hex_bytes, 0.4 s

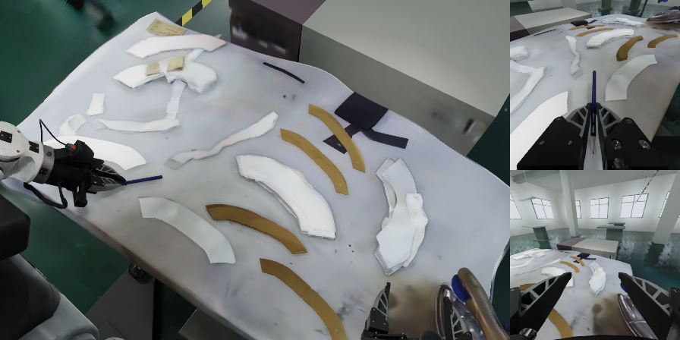R 234 711 221, 23 25 94, 97 2 -24, 82. L -290 903 533, 71 69 15, 20 0 -98, 5. Camera 945, 0 85 53, 100 0 0

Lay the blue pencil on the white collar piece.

8008008008008008000008288057DF800800800FFF
